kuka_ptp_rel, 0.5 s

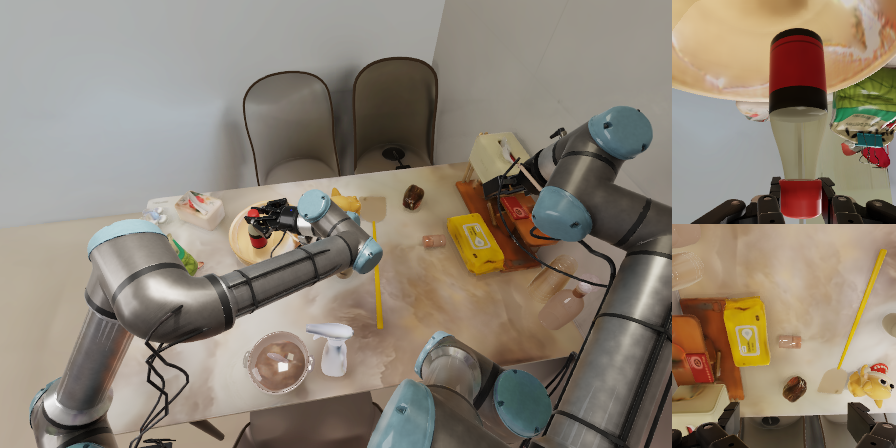R joints 45 -127 110 -94 -71 -40, 370 -480 431, 47 0 -88, 2 100 1, 88. L joints 29 -49 69 -48 -34 -156, 587 105 212, 48 84 -26, -87 50 0, 33. Camera -121 -24 1020, 62 -10 -78, -16 -99 0

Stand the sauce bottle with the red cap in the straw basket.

L: PTP_REL {A1 -0.18, A2 -0.27, A3 4.27, A4 -3.87, A5 -0.16, A6 -0.15}
L: GRIP(0.5)
